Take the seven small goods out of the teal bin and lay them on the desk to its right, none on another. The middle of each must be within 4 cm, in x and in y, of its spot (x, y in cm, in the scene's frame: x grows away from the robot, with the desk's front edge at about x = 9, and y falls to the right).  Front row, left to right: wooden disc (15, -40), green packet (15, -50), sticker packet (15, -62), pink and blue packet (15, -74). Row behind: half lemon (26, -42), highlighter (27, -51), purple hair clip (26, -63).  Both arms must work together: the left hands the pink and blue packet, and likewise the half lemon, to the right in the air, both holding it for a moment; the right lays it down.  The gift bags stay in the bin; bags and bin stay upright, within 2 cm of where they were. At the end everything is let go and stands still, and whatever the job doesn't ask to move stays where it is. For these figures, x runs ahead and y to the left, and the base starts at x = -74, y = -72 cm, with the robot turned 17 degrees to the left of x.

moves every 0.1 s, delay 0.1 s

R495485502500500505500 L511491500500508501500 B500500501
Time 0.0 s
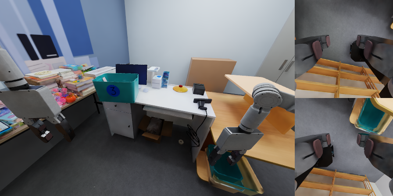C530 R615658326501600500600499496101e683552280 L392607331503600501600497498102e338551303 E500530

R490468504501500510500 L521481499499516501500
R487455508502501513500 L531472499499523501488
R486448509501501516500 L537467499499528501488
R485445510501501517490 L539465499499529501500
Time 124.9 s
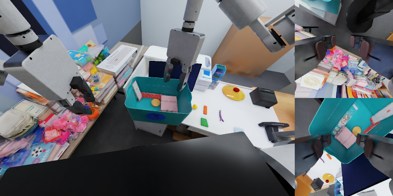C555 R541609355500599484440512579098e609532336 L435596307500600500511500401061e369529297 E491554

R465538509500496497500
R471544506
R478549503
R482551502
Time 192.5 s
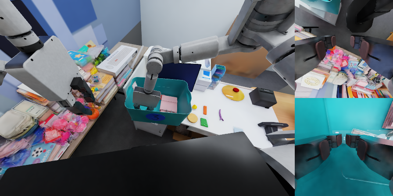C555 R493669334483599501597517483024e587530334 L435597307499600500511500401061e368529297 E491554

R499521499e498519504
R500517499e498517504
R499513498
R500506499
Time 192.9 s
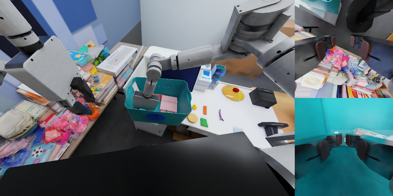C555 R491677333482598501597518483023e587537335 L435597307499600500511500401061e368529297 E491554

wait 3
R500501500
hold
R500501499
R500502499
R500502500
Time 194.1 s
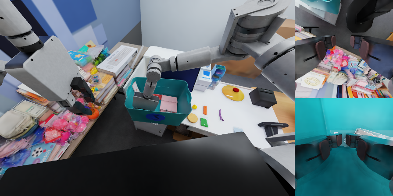C555 R491679334482598501597518484023e586538336 L435597307499600500511500401061e368529297 E491554

R500500500
R500500500
hold
hold
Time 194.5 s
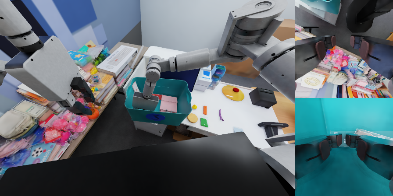C555 R491680334483598501597517484023e587540336 L435597307499600500511500401061e368529297 E491554

R502501499
R503501498
R506501499
R508501498
R508500498
R508500499
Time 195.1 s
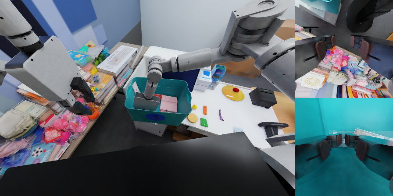C555 R493680333482598501597518484023e588540336 L435597307499600500511500401061e368529297 E491554

R508500499
R508500499
R505500500e507503502
Re504504501
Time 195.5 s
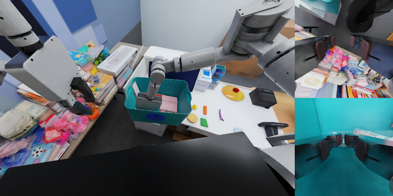C555 R497680333482598501597518484023e591539337 L435597307499600500511500401061e368529297 E491554

hold
hold
hold
hold
R500491500
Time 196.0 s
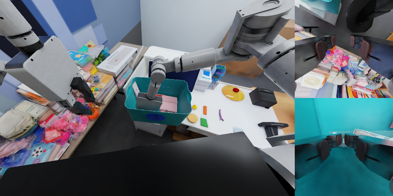C555 R497680333482598501597518484023e592539337 L435597307499600500511500401061e368529297 E491554

R500483500
R509480502500501499512
R518480503499502498512
R525481504499503497521
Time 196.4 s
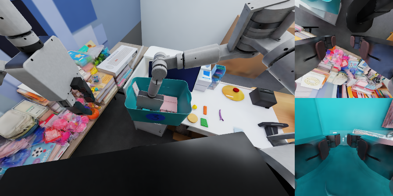C555 R501673332485599500597515482036e595535336 L435597307499600500511500401061e368529297 E491554

R530483504499503497519
R532484504500503496522
R532484504500504496518
R526486504499503497517
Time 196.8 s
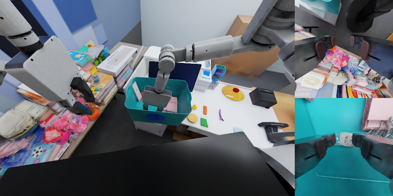C555 R513667333490599500597510478070e601530336 L435597307499600500511500401061e368529297 E491554

R522489504499502498511
R512494502
R503499501
hold
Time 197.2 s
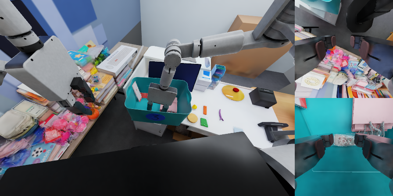C555 R520663334492600499597507475083e606527335 L435597307499600500511500401061e368529297 E491554

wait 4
R498506497501500501482
R496512493501499502482
R497514490501498502480
R498514490501498503480
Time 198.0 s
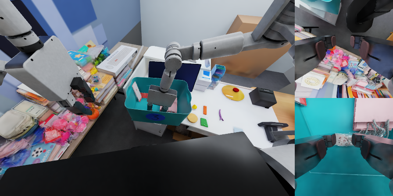C555 R519666333490600500597510477055e607527335 L435597307499600500511500401061e368529297 E491554

R498515490501498503477
R497515491501498503480
R498516494
R501516498
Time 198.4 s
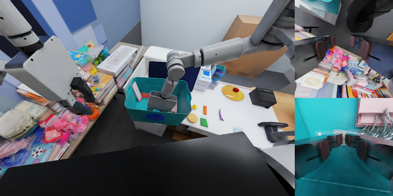C555 R518674329485599501597515480022e608530336 L435597307499600500511500401061e368529297 E491554

R501512498
R500508499
R498505501
R496503502
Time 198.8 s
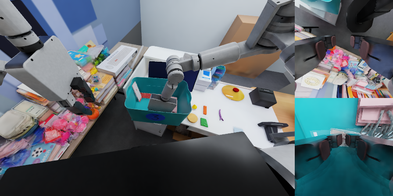C555 R518677328486599501597514480023e607533337 L435597307499600500511500401061e368529297 E491554

R495502503
R495501503
R492501505
R488500507
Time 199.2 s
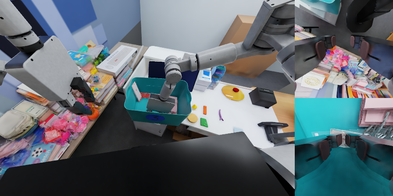C555 R516678330486599501597514479023e605534337 L435597307499600500511500401061e368529297 E491554

R487500509500498500500
R488500510
R489500510500498500500
R500500500500500500500
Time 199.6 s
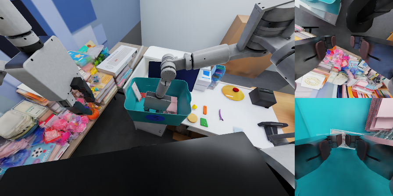C555 R510678334486599501597514483023e602536337 L435597307499600500511500401061e368529297 E491554

R500500500500500500500
R499499502
R498499502
R499490500
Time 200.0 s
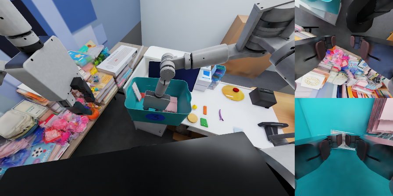C555 R510678335485599501597515483022e602536337 L435597307499600500511500401061e368529297 E491554

R499481501
R495485505506491503512
R492492508511482507512
R492496508513478508500
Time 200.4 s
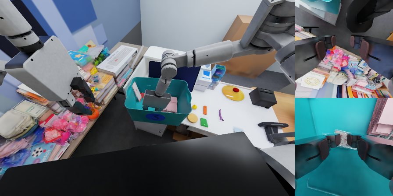C555 R508673335482598505598519493034e604533337 L435597307499600500511500401061e368529297 E491554

R491498510515477508500
R491498510515477508513
R491498509514476508513
R491499510514477508500
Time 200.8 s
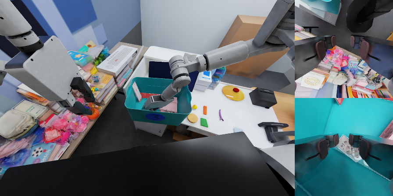C555 R503672340465592517590528534046e613530336 L435597307499600500511500401061e368529297 E491554

R491500510514477509500
R491499510514477509512
R492500511514478508513
R492500511515477508500
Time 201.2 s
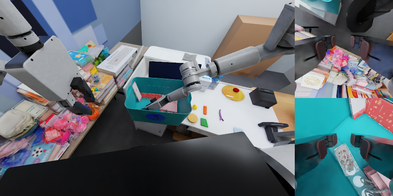C555 R498670345445581521566527570058e623532335 L435597307499600500511500401061e368529297 E491554

R492501511515477508500
R492501511514477508510
R492501512514477508512
R494502512514479507500
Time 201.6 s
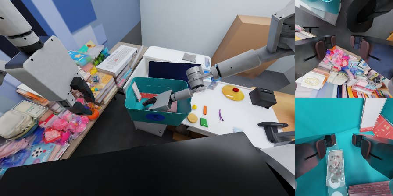C555 R493670348428568514533515593068e625532335 L435597307499600500511500401061e368529297 E491554

R494502509512481506500
R497509505506490503500e486508505
R499515501
R501510500
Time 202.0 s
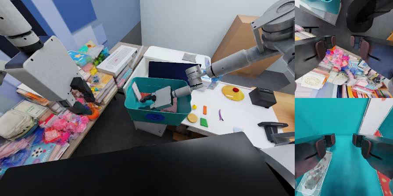C555 R491673353421561508512503599069e619533337 L435597307499600500511500401061e368529297 E491554

R500502500
hold
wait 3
R501497500497505497500
R503494501495511495500
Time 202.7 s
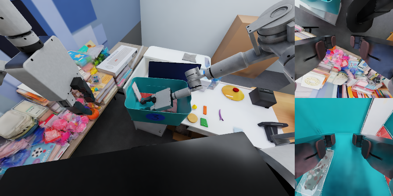C555 R492674353422562508513504599069e619535337 L435597307499600500511500401061e368529297 E491554

R503489501493516493500
R503486502490521492500
R502485501490522491500
R502484500489522491500e499496498
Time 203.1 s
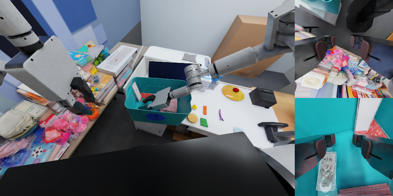C555 R494670354435573520540512591069e621530335 L435597307499600500511500401061e368529297 E491554

R502484497489521492500e480484499
R505487497490521490500
R505488494490521490509
R508489490490521490509
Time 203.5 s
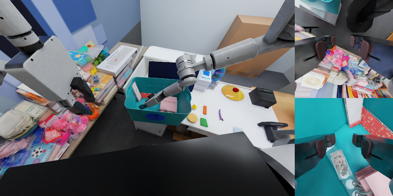C555 R497666352455586524571518568072e614525334 L435597307499600500511500401061e368529297 E491554

R509490487490522491500
R511492486490522490500
R512493484490521490500
R512494483490521491500e471501497
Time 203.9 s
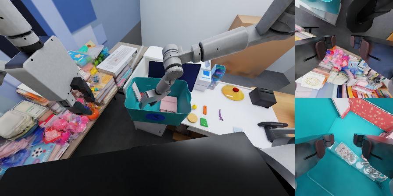C555 R503662346477595522592514537077e600519332 L435597307499600500511500401061e368529297 E491554

R513495484490522490507e472506498
R512495483489522490508
R513495483489521490500
R513495484490522491500
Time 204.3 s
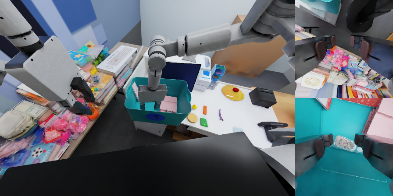C555 R509659340498599510600501502084e588521331 L435597307499600500511500401061e368529297 E491554

R510497486492518492500
R508498489493514494500
R503499494496508497500
hold
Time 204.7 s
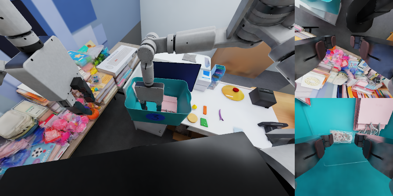C555 R513658334510599497597490477084e580524330 L435597307499600500511500401061e368529297 E491554

hold
hold
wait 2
R502507499500500500486
R504514497500500499486
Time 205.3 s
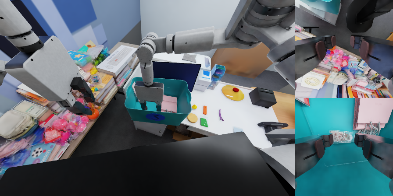C555 R513659334510599497597490477070e580526330 L435597307499600500511500401061e368529297 E491554

R505517496500500499482
R505519496500499499483
R506519496500499498482
R505519496500500498484e499519505
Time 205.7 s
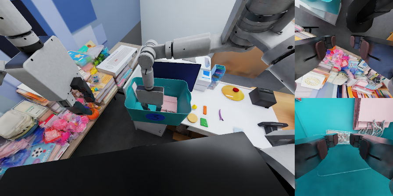C555 R515666333512599497597488478041e579529331 L435597307499600500511500401061e368529297 E491554

R504519496500500499486e501520506
R503518494499500500489
R503516497
R501514499
